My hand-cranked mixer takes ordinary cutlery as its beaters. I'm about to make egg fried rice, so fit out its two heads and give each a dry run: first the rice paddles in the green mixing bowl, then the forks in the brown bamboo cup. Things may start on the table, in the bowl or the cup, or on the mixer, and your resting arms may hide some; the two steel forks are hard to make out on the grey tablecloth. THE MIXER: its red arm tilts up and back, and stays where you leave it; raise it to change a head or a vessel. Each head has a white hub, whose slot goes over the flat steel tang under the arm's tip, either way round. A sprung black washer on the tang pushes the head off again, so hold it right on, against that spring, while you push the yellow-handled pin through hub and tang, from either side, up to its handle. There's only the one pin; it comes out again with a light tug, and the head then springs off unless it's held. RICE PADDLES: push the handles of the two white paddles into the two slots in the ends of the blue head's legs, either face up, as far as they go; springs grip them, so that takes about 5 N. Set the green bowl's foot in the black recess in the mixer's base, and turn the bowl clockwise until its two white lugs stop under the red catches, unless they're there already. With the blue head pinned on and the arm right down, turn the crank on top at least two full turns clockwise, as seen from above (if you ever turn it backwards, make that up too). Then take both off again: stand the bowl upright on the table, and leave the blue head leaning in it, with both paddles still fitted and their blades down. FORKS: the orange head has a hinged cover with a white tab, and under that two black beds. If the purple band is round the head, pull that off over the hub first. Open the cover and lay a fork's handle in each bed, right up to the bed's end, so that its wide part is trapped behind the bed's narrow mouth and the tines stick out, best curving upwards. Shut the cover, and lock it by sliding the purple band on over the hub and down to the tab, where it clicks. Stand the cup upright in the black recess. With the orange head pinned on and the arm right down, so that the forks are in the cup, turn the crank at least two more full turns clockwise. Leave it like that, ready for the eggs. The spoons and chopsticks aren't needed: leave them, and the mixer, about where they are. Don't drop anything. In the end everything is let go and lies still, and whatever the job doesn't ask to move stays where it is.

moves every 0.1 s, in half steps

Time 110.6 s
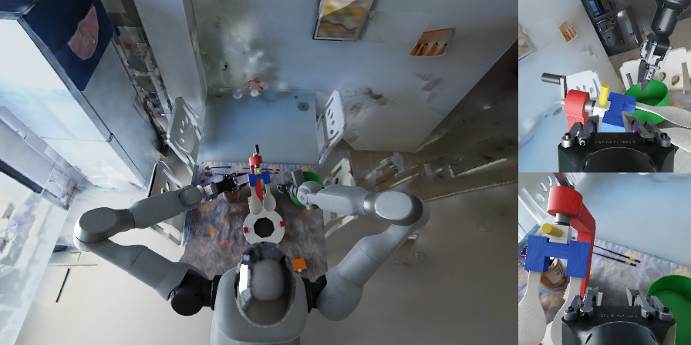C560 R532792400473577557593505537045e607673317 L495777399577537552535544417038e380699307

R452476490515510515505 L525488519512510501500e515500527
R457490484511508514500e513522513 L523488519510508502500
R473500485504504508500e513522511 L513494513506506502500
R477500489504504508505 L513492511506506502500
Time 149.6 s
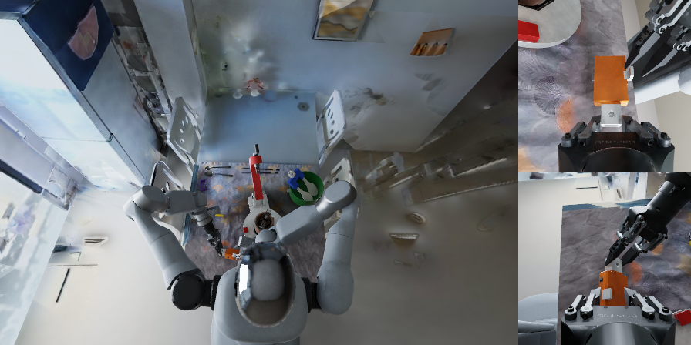C560 R476839325449586507513499599036e586727351 L462850326540566437491434426030e401723339

R502556494498506502500
R502528510
R507500520e522504493
R505482534e528490493
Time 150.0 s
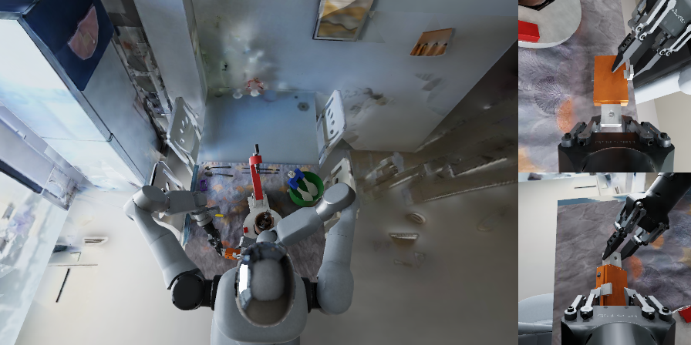C560 R477843326449586507514501599036e587731351 L462850326540566437491434426030e401722339

R504482536
R501486534 L500504500516500497490e485474487
R503490532 L498508500534500497490e462458466
R503494530 L498504490538502494490
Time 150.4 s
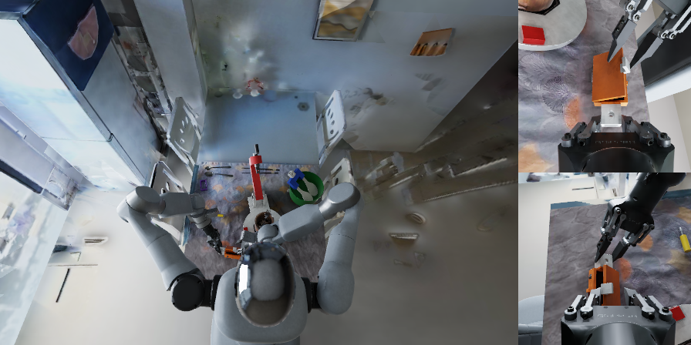C560 R478841332448585507514501599036e590729350 L461852328541575448491447416030e397718335

R503498532 L505502484536502492490
R503502532 L507504486536502490490
R505504532 L507504488538502490490
R505508528 L508504490538502492490
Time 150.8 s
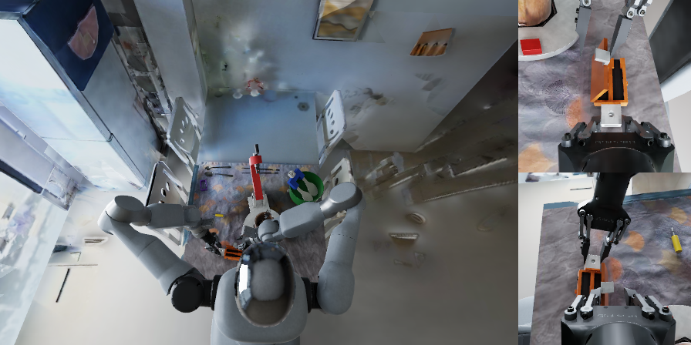C560 R478841337448585507514500599036e591727350 L461854328544585471488473404030e386714323

R505510526 L510502492538502492490
R503510520 L508502492538502492490
R503510518 L508504492536500492490
R505478512500494500500 L508502492520500497490
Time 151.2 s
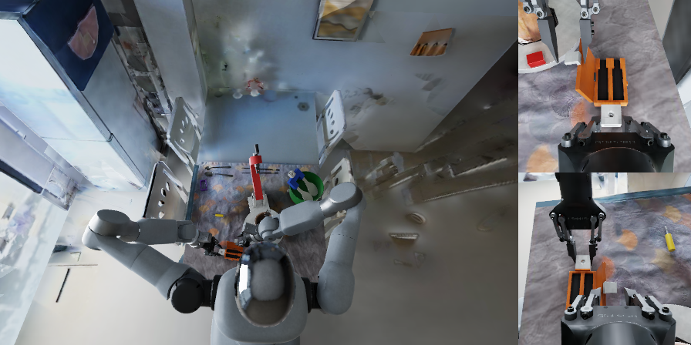C560 R479842341448585507514500599036e592726349 L461856328547588492486499401030e378714312

R508444506500488500500 L506500492506500504490
R507426512502488500500 L504500502502502506490
R513436513502476498495e501412486 L502502502502502510490
R521446515500464496495e493408484 L500504500503502512490
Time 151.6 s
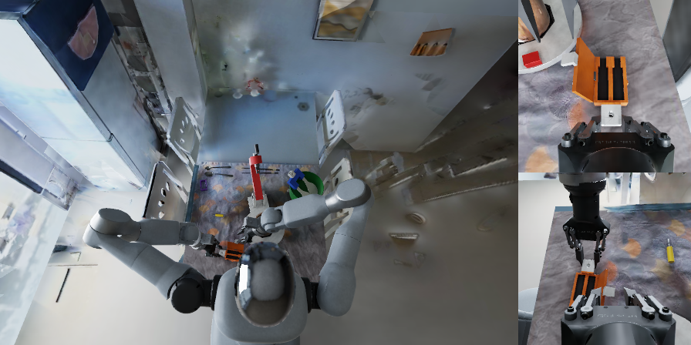C560 R481830341449586498499502600034e594713347 L462856328542591494486500401030e379714314

R531452531502462494495 L502502500502502506490
R531454533504464494500
R534456535506464494500
R533456533506462494500
